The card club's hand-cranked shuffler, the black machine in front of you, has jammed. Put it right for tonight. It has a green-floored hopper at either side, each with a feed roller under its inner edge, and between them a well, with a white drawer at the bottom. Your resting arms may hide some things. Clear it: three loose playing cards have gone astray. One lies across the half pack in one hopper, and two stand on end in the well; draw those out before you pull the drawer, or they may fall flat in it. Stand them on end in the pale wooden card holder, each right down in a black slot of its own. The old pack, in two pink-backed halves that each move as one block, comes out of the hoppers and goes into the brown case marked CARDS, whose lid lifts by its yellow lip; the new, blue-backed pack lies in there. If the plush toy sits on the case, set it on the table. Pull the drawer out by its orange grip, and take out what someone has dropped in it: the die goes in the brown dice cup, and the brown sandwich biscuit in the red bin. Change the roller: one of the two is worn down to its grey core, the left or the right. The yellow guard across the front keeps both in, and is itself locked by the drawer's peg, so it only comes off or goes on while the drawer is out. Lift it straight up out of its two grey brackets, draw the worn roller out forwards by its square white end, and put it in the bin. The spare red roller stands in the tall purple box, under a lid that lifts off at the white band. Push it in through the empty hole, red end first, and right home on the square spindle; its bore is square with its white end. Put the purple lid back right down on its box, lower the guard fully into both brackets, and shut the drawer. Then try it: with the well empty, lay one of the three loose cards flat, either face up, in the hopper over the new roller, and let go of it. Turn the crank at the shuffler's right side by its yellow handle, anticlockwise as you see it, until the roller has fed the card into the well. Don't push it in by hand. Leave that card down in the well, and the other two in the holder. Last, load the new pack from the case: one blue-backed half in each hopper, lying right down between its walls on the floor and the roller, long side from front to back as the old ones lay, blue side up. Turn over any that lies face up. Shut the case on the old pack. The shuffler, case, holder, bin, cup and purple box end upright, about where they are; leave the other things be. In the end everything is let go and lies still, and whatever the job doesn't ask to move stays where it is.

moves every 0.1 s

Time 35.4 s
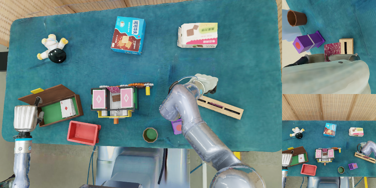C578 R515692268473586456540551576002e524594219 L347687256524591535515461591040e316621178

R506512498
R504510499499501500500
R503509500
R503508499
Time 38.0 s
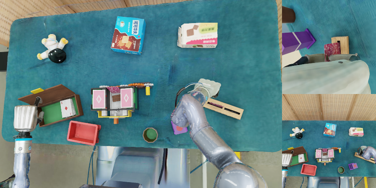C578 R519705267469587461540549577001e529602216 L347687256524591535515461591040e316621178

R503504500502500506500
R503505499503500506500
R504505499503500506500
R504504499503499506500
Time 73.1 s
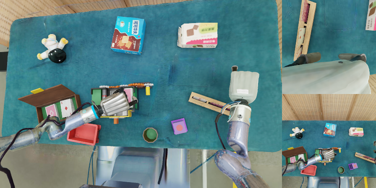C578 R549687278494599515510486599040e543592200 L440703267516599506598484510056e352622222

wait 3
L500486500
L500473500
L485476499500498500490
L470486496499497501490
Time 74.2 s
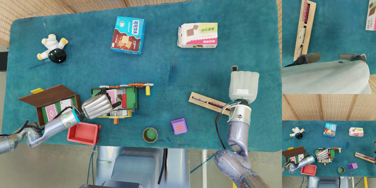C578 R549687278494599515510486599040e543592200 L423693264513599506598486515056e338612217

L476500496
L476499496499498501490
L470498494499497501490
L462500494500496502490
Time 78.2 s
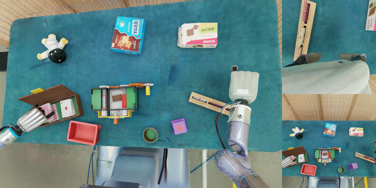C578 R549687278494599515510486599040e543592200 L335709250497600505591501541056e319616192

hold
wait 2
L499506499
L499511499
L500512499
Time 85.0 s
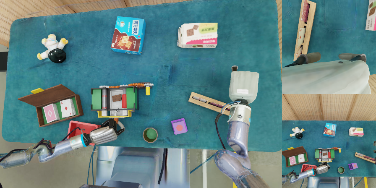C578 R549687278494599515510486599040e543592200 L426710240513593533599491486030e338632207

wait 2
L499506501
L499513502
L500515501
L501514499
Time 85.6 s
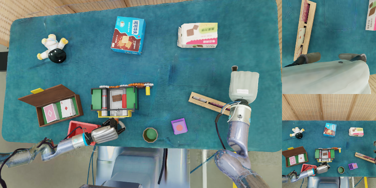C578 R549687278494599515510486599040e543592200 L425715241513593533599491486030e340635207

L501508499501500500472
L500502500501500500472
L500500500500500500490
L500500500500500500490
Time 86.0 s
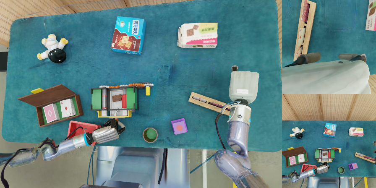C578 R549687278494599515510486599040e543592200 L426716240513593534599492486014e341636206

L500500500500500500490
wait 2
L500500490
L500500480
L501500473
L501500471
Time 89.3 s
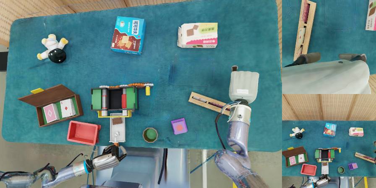C578 R549687278494599515510486599041e543592200 L427716212513593533599491486030e333641191

L498500502
L499500502
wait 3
L499485501
L499470501
L500464514495495496494
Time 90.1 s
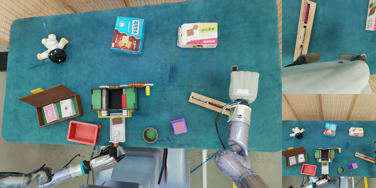C578 R549687278494599515510486599041e543592200 L426708213513593533599490487030e330637192

L499466526490491493494
L499469534488489492500
L499473535488488492500
L498471538489488491500
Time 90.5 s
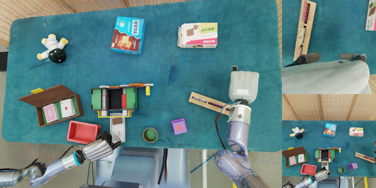C578 R549687278494599515510486599041e543592200 L426695227521596519597478507029e327629196

L499468540488489490500
L498464543490489490500
L498462543492490491500
L498461542494491491500
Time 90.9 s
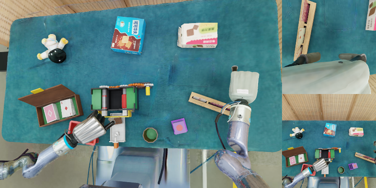C578 R549687278494599515510486599041e543592200 L425680245533594509590466526029e325621200

L498460541495491491500
L497466536494489491500
L496473532492488490500
L495488520489487491500
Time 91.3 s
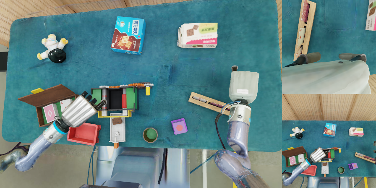C578 R549687278494599515510486599041e543592200 L423668260544590507579458544029e325616203

L495498510489486492500
L497509499487486492500
L496515495487486493500
L496520490486486493500
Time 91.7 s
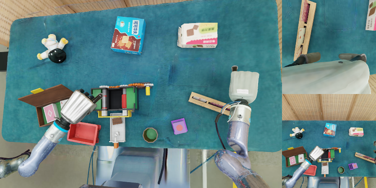C578 R549687278494599515510486599041e543592200 L421671262550586503566460563029e327620203

L497521488486485494500
L499521488486485495495
L501520488485486495495
L502519488485486497500
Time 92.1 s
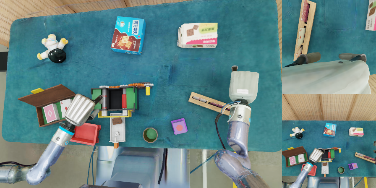C578 R549687278494599515510486599041e543592200 L419681257556583497545473585025e333631203

L503518488485486498500
L506517487485487498500
L507516487485487499500
L508515487485487500500
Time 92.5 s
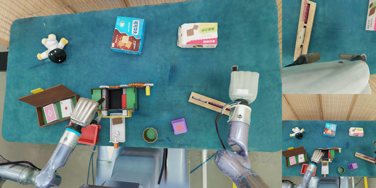C578 R549687278494599515510486599041e543592200 L420688253557581491527492596025e344639206

L509515487485487500500
L508517487484487501500
L507518488485489501500
L506512492491493500500
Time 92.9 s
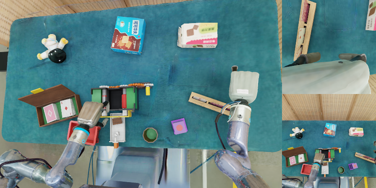C578 R549687278494599515510486599041e543592200 L423694248558580484510512599025e356645208

L503510496496496500500e509494510
L502511497497498500500e504491511
L499511498
L501509499498499500500
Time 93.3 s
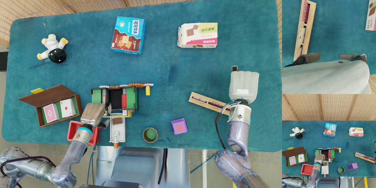C578 R549687278494599515510486599041e543592200 L423698247558579483507516599025e359643211

L501508499
L502507498499499500500e504494507
L502507498499499500500e504492509
L500507499499500501500
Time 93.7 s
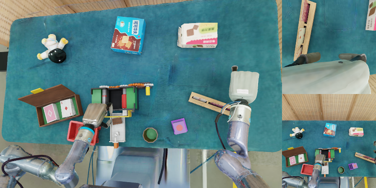C578 R549687278494599515510486599041e543592200 L424701247559579483505517598025e360642212

L499506499
L501502499
Le502496504
Le502496504
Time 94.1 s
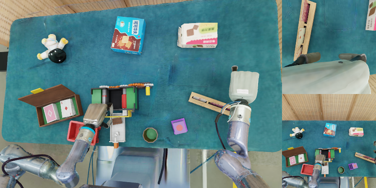C578 R549687278494599515510486599041e543592200 L424702247559579483505518598025e360641213

hold
hold
hold
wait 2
L500507500
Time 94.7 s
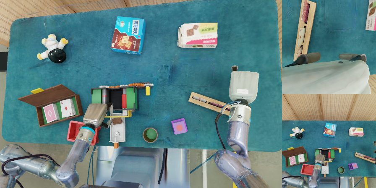C578 R549687278494599515510486599041e543592200 L424703247559579483505518598025e360641213

L500515500499500501500
L500516500
L501513500e501497503
L500507500500500500478e501495505
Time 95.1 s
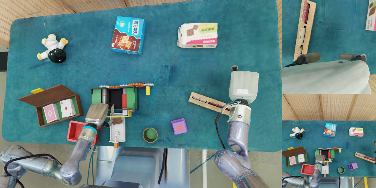C578 R549687278494599515510486599041e543592200 L424707247559579483505518598014e360642213

L500500500
L500500500500500500522
L500501499500499499522
L500501500500500500513
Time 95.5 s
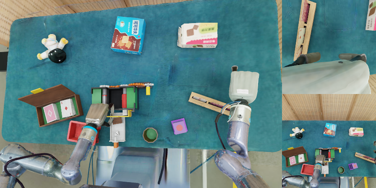C578 R549687278494599515510486599041e543592200 L424707247559579483504518598016e361641214

L501500500500500500505
hold
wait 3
L501502500504499501495
L502505501509497502495
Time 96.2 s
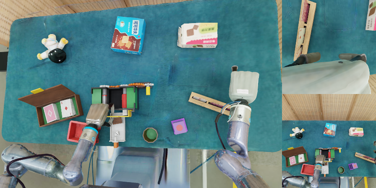C578 R549687278494599515510486599041e543592200 L424708247559580488502514599017e362642213

L502505499506498502500
L501503498e507498504
Le503495505
hold
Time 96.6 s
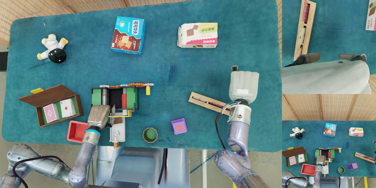C578 R549687278494599515510486599041e543592200 L425709247558581491501511599016e366643213

hold
hold
L499500500500500500486
L499500500500500500486
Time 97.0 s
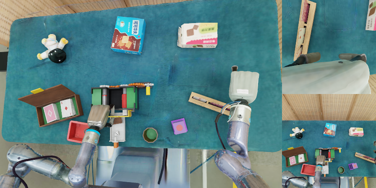C578 R549687278494599515510486599041e543592200 L425709247558581491501511599004e366642214

hold
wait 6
L500493500
L500487500
L500484500
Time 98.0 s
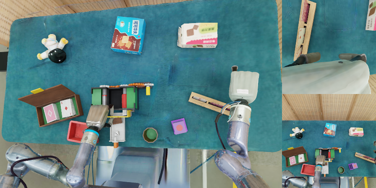C578 R549687278494599515510486599041e543592200 L424705247558581490501511599004e365641215

L500484500e504488510
L501480496494502500500e498480515
L501476492487505500500
L498464499492502497500
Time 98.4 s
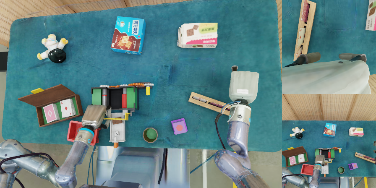C578 R549687278494599515510486599041e543592200 L424696245557579480504522598004e363634219

L495455507499498495500
L488469519503496497500
L483486527504494499500
L481494529504493500500
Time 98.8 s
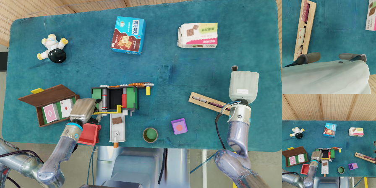C578 R549687278494599515510486599041e543592200 L418686253561578486498519598004e358629221

L482497530503493500500
L482499531503493500500
L481500531503493500500
L489500518502496499500
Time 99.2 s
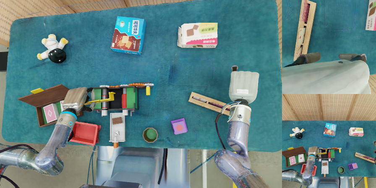C578 R549687278494599515510486599041e543592200 L410686264561579495489515598004e353627220

L489501519502496500500
L486503526502495500500
L481503532503493500500
L489501519502496500500
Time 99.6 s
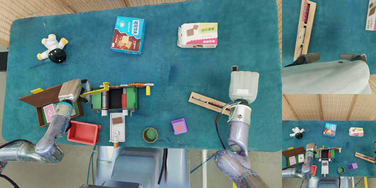C578 R549687278494599515510486599041e543592200 L404688273561579501481513597004e351626220

L490502518502496500500
L486505525502495500500
L481506531502494501500
L490502519502497500500
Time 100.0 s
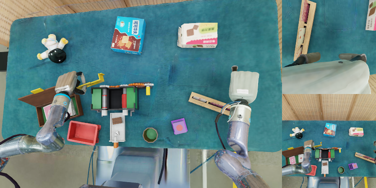C578 R549687278494599515510486599041e543592200 L398690282560580507474511596004e350626219

L491505518502497500500
L487511524501496500500
L483514527501494501500
L491522517500498501500
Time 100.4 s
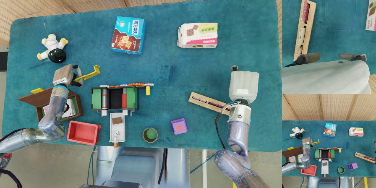C578 R549687278494599515510486599041e543592200 L392695291559580512468509594004e351627219

L498527508
L500526503499501500500
L499520503499501501500
L500516501
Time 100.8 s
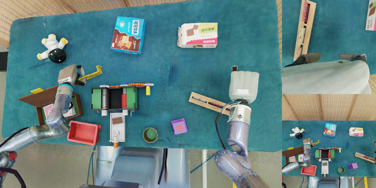C578 R549687278494599515510486599041e543592200 L390704293558581511469510594004e353630218

L502513500
L502511500
L502509501
L501508501
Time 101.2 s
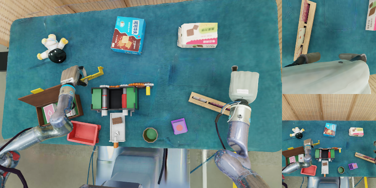C578 R549687278494599515510486599041e543592200 L390709293558581511469510594004e355633218

L502507500499501500500
L502507500
L502507500
L503505500
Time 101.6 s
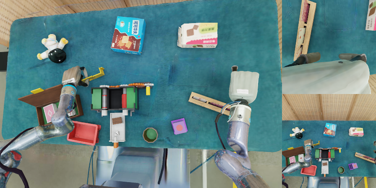C578 R549687278494599515510486599041e543592200 L390712293558581509469511594004e356634217

L502502501
L502500501
L502500501
L502500500
L502500500
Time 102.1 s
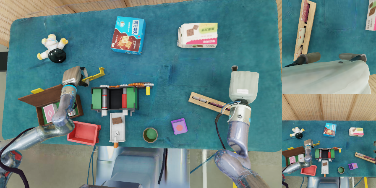C578 R549687278494599515510486599041e543592200 L390712293558581509469511595004e356634217

hold
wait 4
L501502500
L501505500
L500507500499500500500
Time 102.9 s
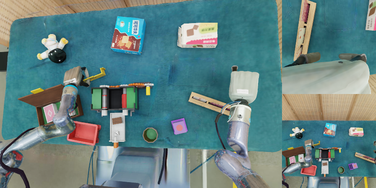C578 R549687278494599515510486599041e543592200 L391713293558581509470511595004e356635217

L499506500
L499507500498500500500
L499507500
L500507500
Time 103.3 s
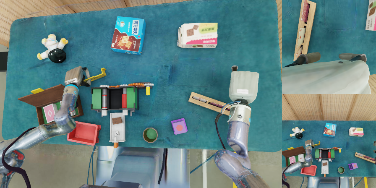C578 R549687278494599515510486599041e543592200 L391716293558581508470513595004e357635217

L500505500
L500504500
L499504501
L499503500
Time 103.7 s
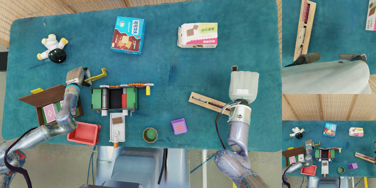C578 R549687278494599515510486599041e543592200 L391717293558581508470513595004e358636217

hold
L500500500
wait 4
L499500500500500500529
L499500500500500500529
L499500500500500500517
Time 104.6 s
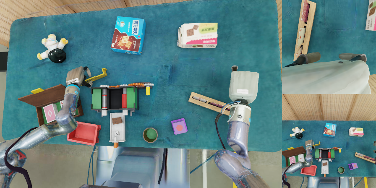C578 R549687278494599515510486599041e543592200 L391717293558581507470513595023e358636217

L500500500500500500505
hold
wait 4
L500486500
L500471500
